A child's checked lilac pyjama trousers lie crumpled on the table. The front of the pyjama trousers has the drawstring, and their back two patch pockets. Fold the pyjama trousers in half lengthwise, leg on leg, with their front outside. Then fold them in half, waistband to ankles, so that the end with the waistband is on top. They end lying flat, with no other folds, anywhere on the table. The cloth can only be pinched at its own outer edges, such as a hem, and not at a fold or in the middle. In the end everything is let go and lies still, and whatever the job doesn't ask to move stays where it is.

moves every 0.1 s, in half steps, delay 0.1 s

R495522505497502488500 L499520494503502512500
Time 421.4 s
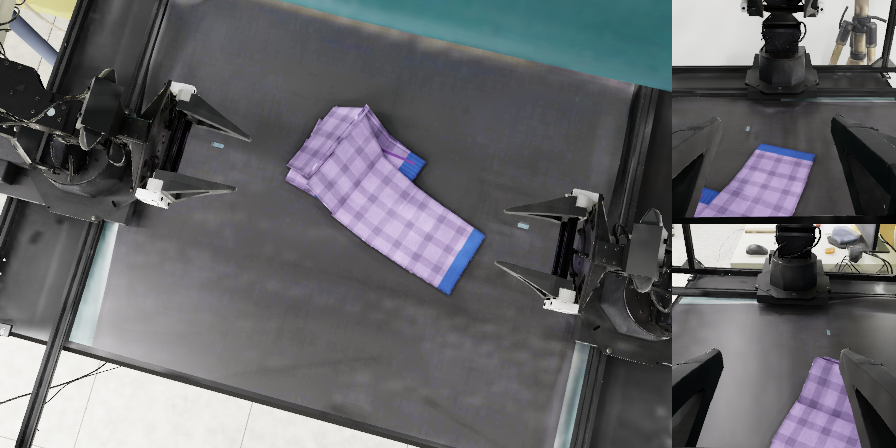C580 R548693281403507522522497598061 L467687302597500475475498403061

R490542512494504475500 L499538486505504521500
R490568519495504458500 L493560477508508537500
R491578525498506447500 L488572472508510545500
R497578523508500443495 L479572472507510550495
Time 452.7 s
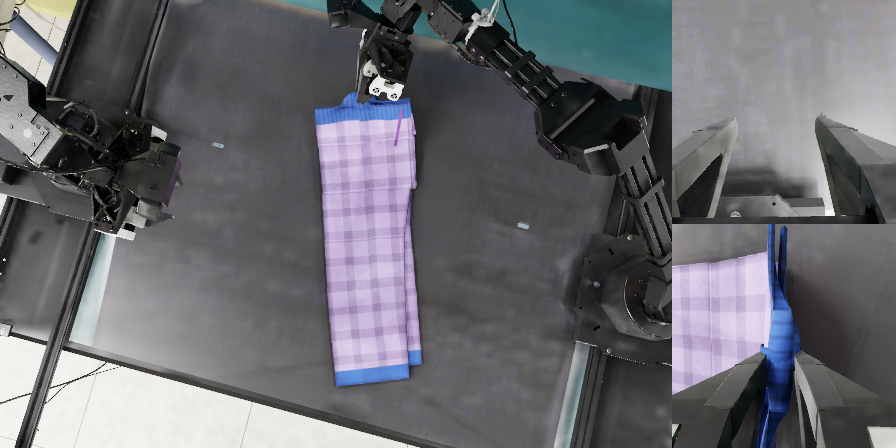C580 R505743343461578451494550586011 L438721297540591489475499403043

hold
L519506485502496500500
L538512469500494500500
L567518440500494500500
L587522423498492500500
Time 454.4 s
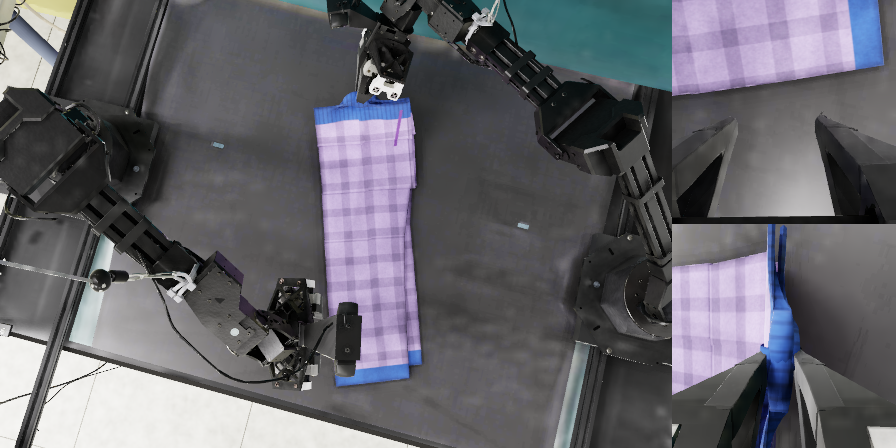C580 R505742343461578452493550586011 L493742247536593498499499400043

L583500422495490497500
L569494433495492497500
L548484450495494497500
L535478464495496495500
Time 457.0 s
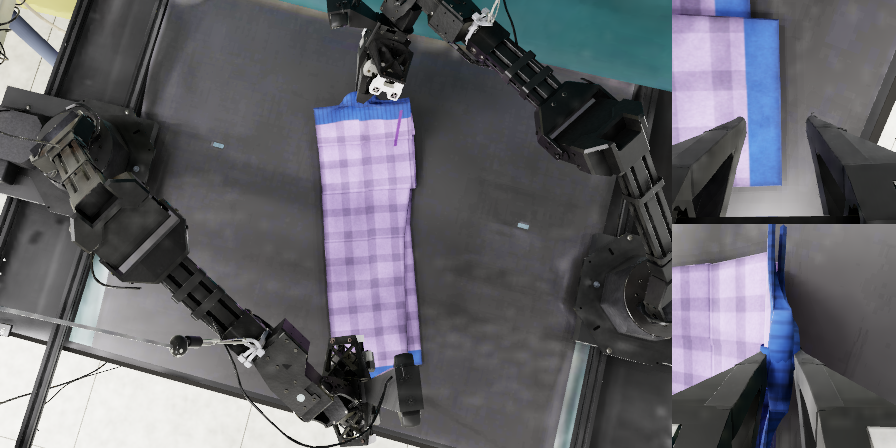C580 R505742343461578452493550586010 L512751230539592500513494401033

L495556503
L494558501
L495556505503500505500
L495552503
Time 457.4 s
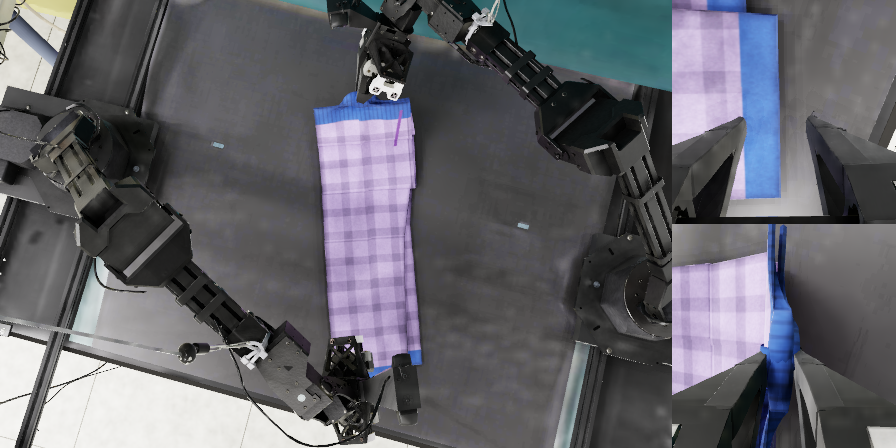C580 R505742343461578452493550586010 L512756230539592500513494401032

L495550503
L495552503
L495554505
L495552507505500503500
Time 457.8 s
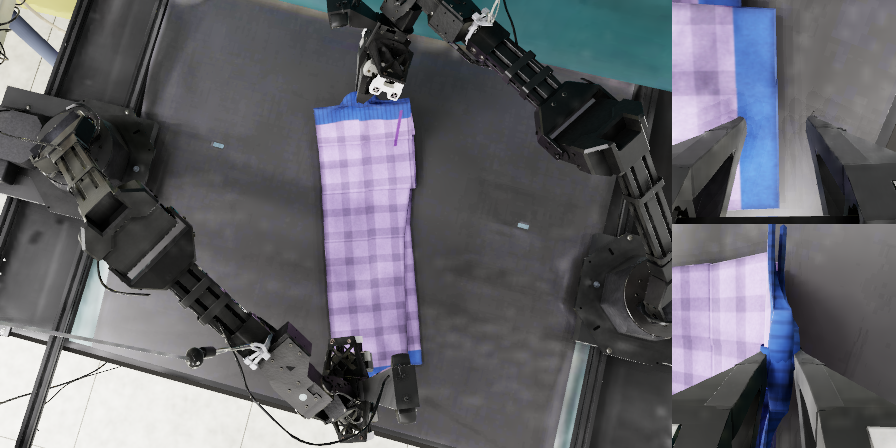C580 R505742343461578452493550586010 L512761229539592499513494401032

L495548505505500503467
L491546506505500505467
L489540507506500507482
L489538505504500507489
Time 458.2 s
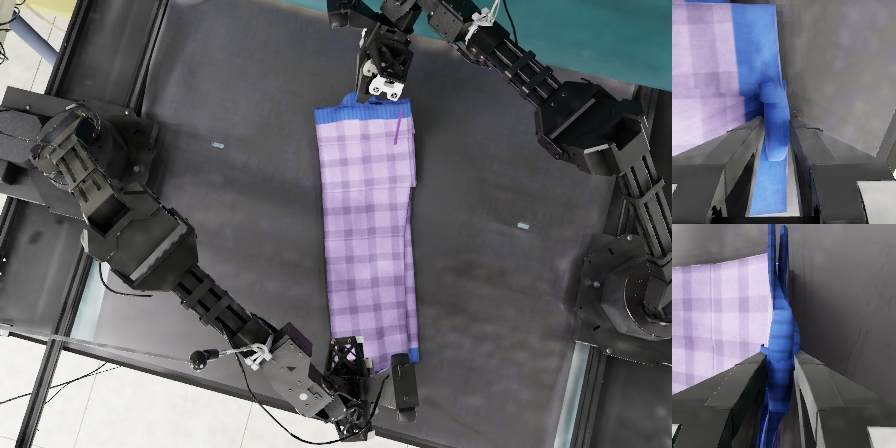C580 R505742343461578452493550586010 L513762229540592499513494401011

L490540508506500507489
L491538506506500507489
L490540508506500507490
L489534507504500507490
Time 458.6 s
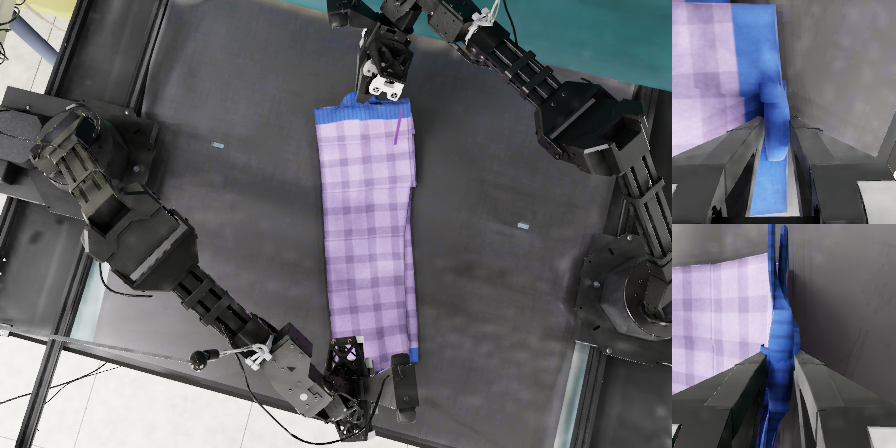C580 R505742343461578452493550586010 L513762229540592499513494401011

L489532507504500507490
L490528508506500507490
L500500500500500500490
L500500500
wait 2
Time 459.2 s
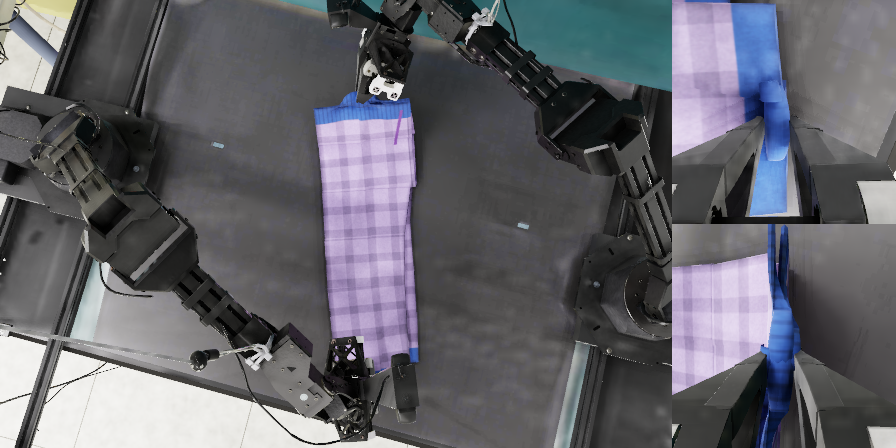C580 R505742343461578452493550586010 L513762229540592499513494401011

L496504501
L498504500
L496502501
L496504501
hold
hold
hold
hold
L498504498
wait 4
L498480500
L498458502
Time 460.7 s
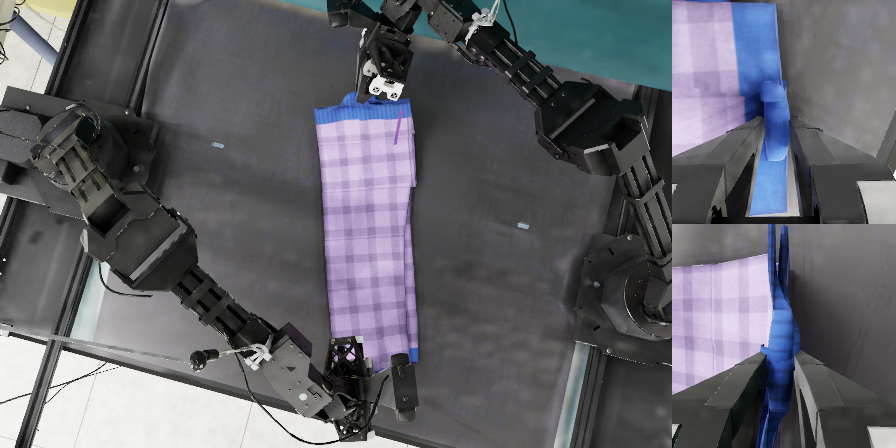C580 R505742343461578452493550586010 L512762229540592499513494401011

L501420506
L508384506
L517362513497500495490
L523358519497500495490
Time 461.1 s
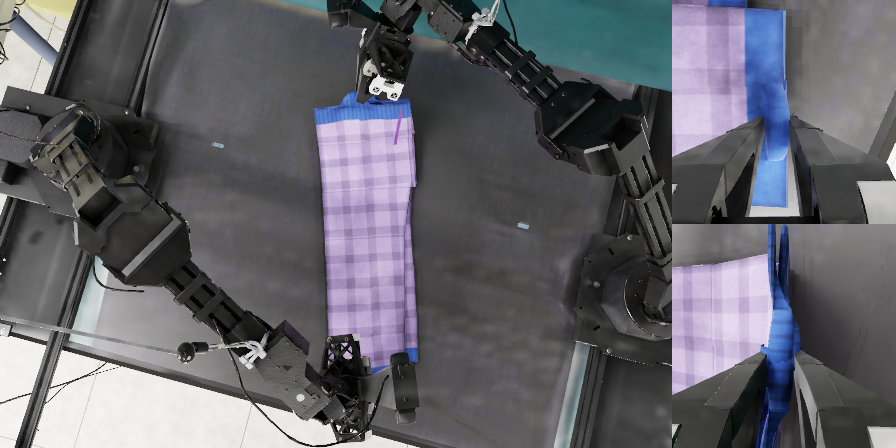C580 R505742343461578452493550586010 L510753231537593501513496401011

L531434522494500493490
L538508524494498493490
L530554516497498495490
L519572512
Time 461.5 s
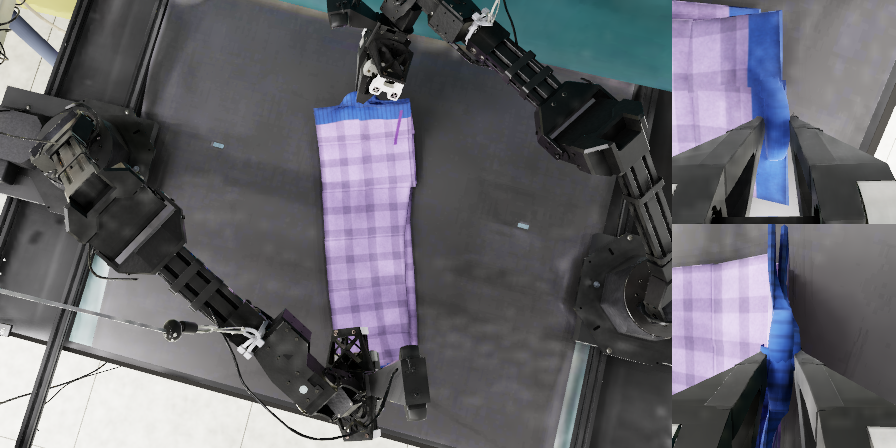C580 R505742343461578452493550586010 L514746233539592499513494401011

L510572506
L507562505
L510542506
L509530504
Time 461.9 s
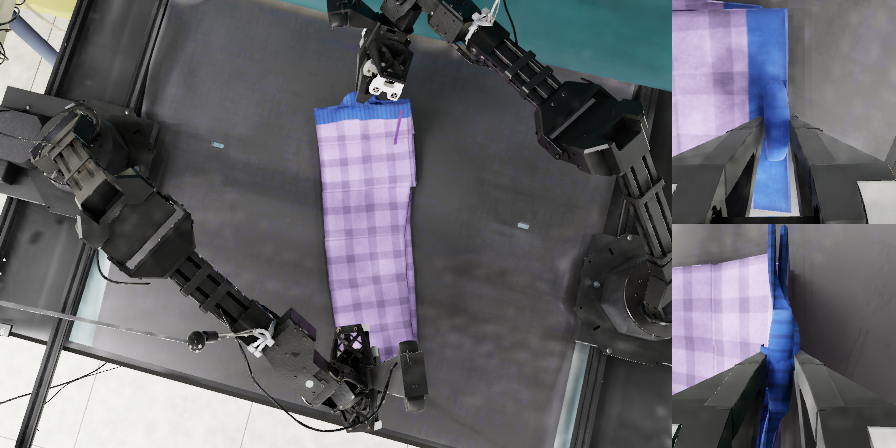C580 R505742343461578452493550586010 L514756234539592499513494401011

L510518506
L508510506
L507506505
L507506505
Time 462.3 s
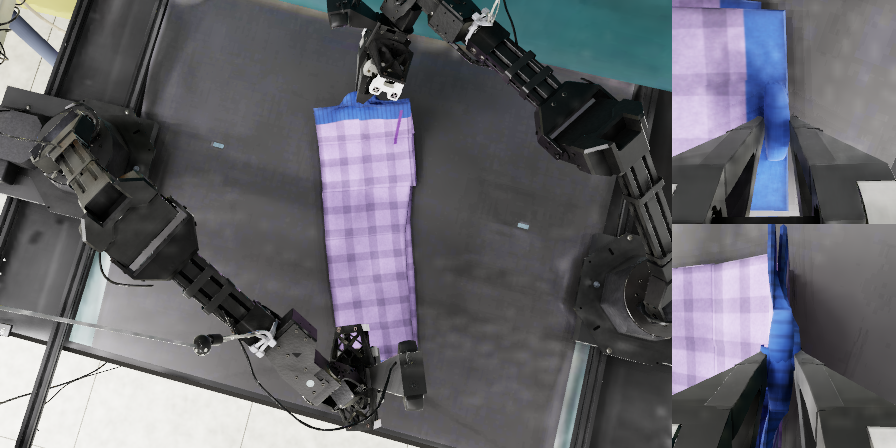C580 R505742343461578452493550586010 L514759234539592499513494401011

L507504505
L507502505
L507500503
L507500503
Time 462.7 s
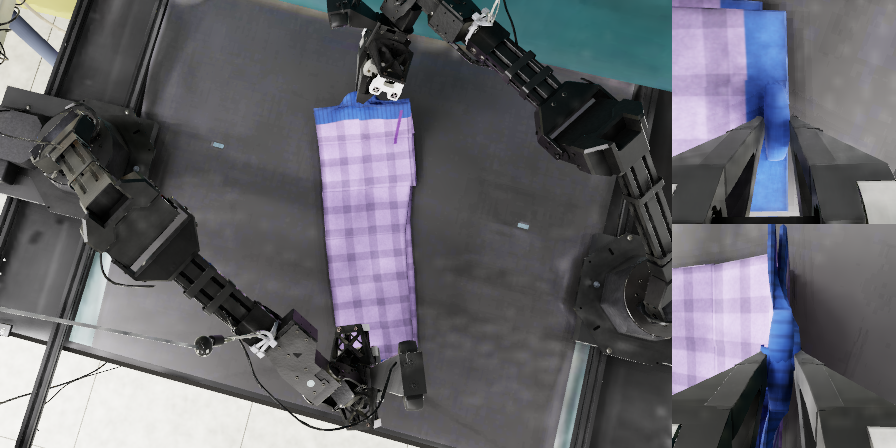C580 R505742343461578452493550586010 L515760234539592500512494401011

L505498503
L504496499
L504494499
hold
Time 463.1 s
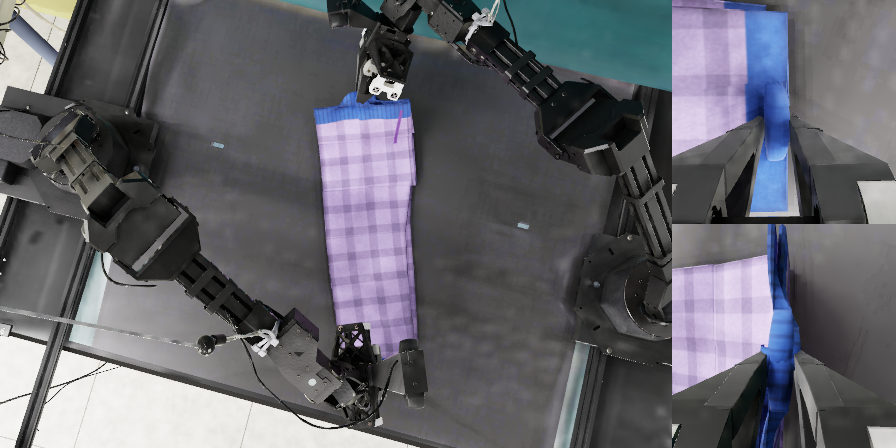C580 R505742343461578452493550586010 L515760235539592500513494401011

hold
hold
hold
hold
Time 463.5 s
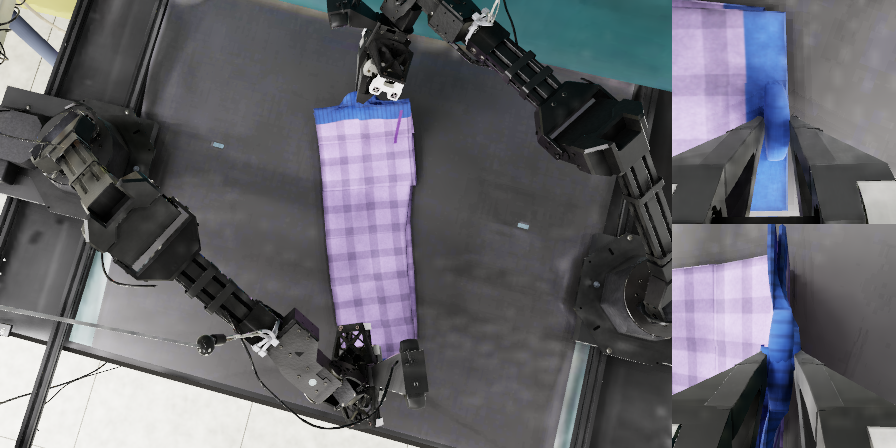C580 R505742343461578452493550586010 L515760234540592500513494401011

hold
hold
hold
R501474487494500499490 L500498500500500500531
R503448479487500499490 L498496500500500500531
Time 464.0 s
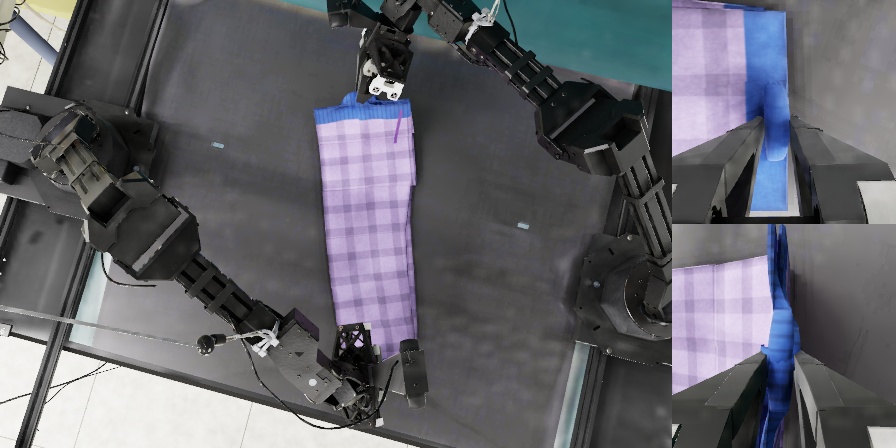C580 R505742343461578451494551586010 L515760234540592500513494401015

R506408456482500500490 L498494500500502500523
R506382435478498501490 L498492500500500500505
R510378416482498500490 L490466500
R512392399484496500490 L483442498
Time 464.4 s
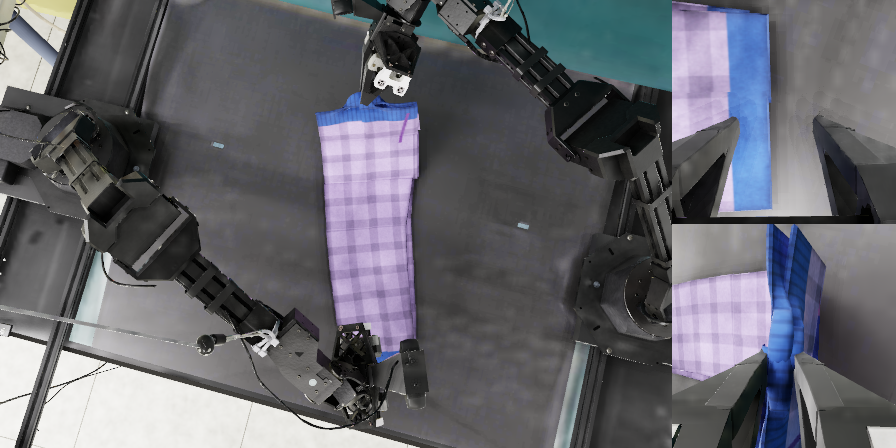C580 R506727336461573444495559580010 L515760235539592500513494401040

R513408382492494500490 L464404502498504498500
R513420376498496500490 L445380512498506498500
R516436369504496499490 L420380528500510498500
R517446365508496500490 L407394541502514498500
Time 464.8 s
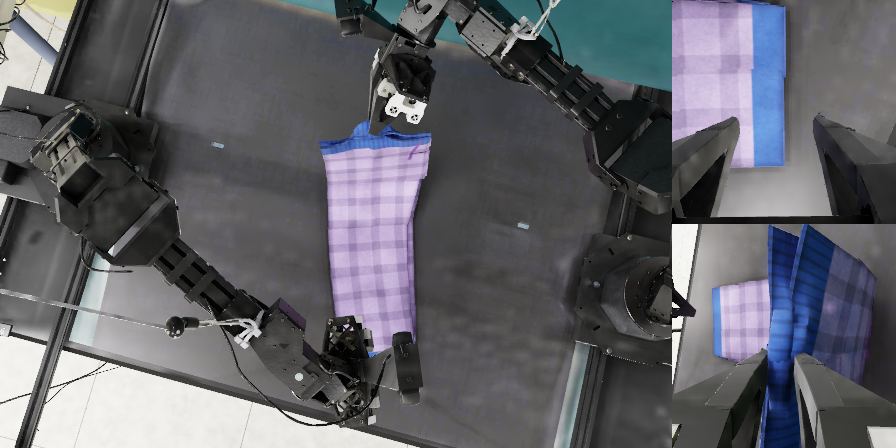C580 R509709317461571441493562578010 L510745238539592500513494401040

R518472361512496499490 L398416556502518500500
R520492360516498498490 L400426565504518499500
R521528364520498498490 L395442571502518500500
R520554369524498499490 L391454571502520500500
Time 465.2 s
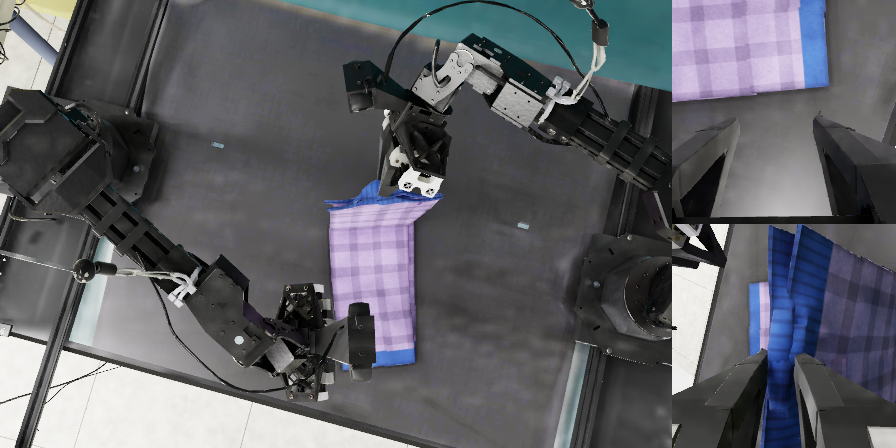C580 R511702293461575447491554583010 L494729249540592498505495400040

R519580375526498498490 L386476575504520499500
R519594381526498498490 L384492575504520499500
R518606387522498497490 L381504574504520501500
R517612394520498498490 L382510576504520501500
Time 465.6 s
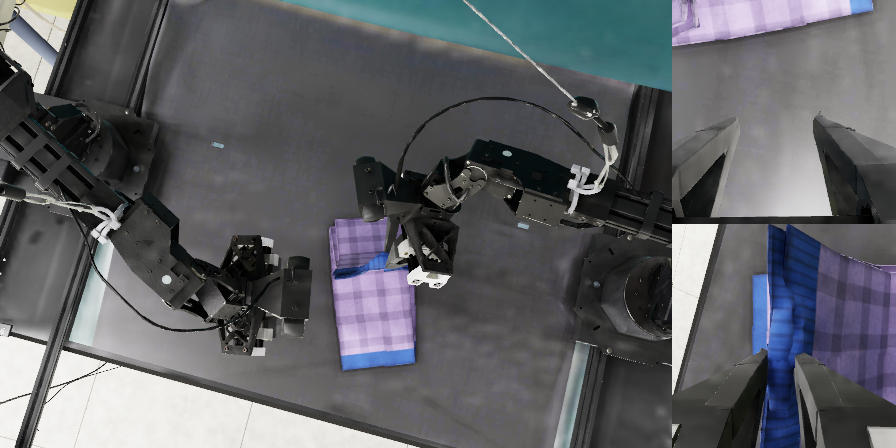C580 R514712271460582459489540591010 L476722263541591494494496400040

R517620402516498497490 L382514576504520501500
R516626408512498497490 L382518576505520503500
R518632414514498497490 L394520565505518503500
R521644418515500495490 L408522557507514503500
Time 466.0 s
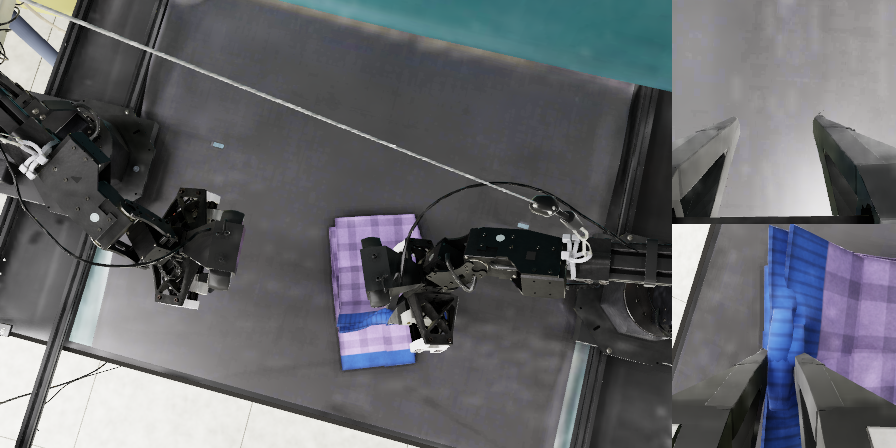C580 R516728253458584466487532594010 L456721276542590490484497401040

R518640426517500492490 L428522545507512505500
R521630436521498493490 L444522535507510505500
R519612455521498493490 L462522523505508505500
R519602465521496493490 L474524512505506505500
